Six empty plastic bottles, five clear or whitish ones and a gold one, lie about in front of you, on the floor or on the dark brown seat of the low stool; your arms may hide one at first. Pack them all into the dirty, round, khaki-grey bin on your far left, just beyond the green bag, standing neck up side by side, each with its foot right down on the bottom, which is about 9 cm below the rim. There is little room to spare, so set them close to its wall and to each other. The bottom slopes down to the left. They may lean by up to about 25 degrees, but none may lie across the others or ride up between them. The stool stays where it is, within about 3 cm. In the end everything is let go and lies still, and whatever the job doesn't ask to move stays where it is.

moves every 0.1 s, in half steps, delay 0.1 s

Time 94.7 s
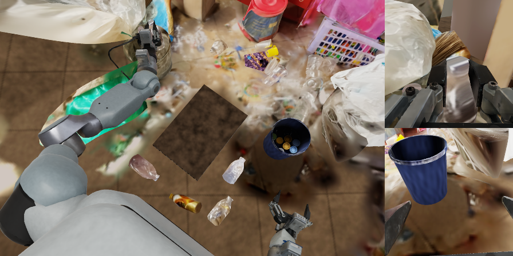C574 R591745260543544579588500453101e522676125 L459734434501512599600490500022e408688293

L500502500500500500522e498496504
L504484485496500505518
L511462470494500509505
L537454437489506505500
L556462409482510503500
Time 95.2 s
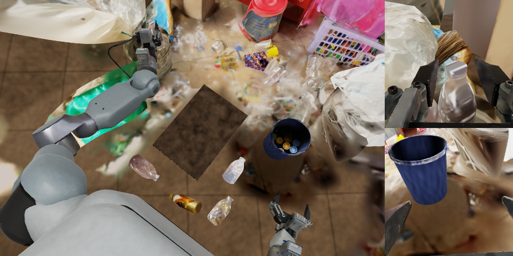C574 R591745260543544579588500453101e522676125 L460730428500518598600495501042e403687291

L569472390478514501500
L575478384478514496500
L575490381477516495518e473504455
L573496382475516496518e482508457
L569502383475516496512
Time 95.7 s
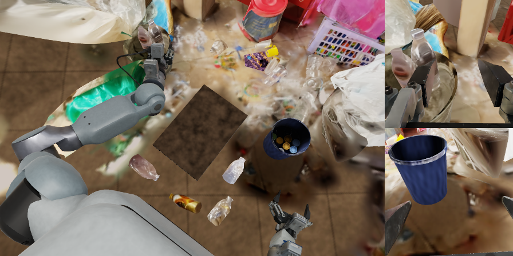C574 R591745260543544579588500453101e522676125 L477729399511539591599494490057e393685283

L572500383477516495500
L569508383475516496500
L572512380473518497500
L570514384473518497500e512520465
L570516384473518497500e518524463
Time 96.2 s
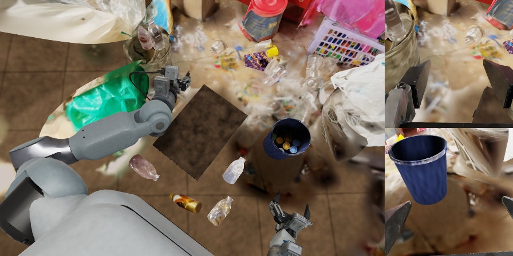C574 R591745260543544579588500453101e522676125 L494732369525559576597488478060e392687276

L566520385474518498500
L562520387476518500500
L565524383473518500500
L564524386471520501500
L565526388472520502500
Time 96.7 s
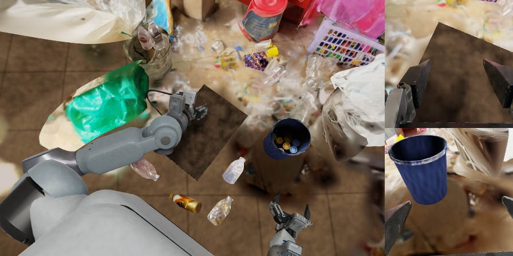C574 R591745260543544579588500453101e522676125 L509739342535575556593482467060e398692271

L563528392473520504500e535512519
L564532389472522505500e537508532
L558532395476522507500
L559538392474522508500
L558542388473522510500e559514524
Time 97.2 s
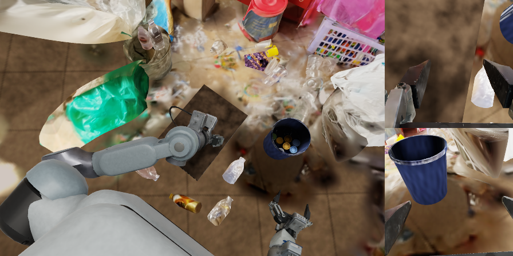C574 R591745260543544579588500453101e522676125 L526749309539589525585476454060e410697274

L554546393472520512500e564508538
L552548397474522516500
L549554397474524518500
L545560394472524520500e587506526
L535566404475522523500e590496537
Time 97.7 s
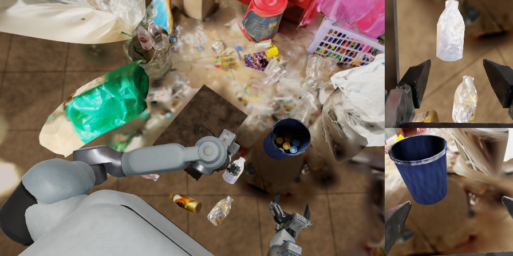C574 R591745260543544579588500453101e522676125 L538760282529595496579473445060e427700277

L526570416478522528500
L515570431482518530500
L504568446486514529500e588486521
L491558470491508526500e566480534
L488550489496506522500
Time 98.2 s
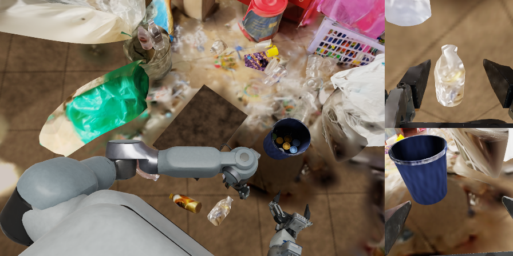C574 R591745260543544579588500453101e522676125 L542777261502597474575481436060e449699282

L493528497499502513500
L497510500e511494509
Le503494510
L502500503
hold
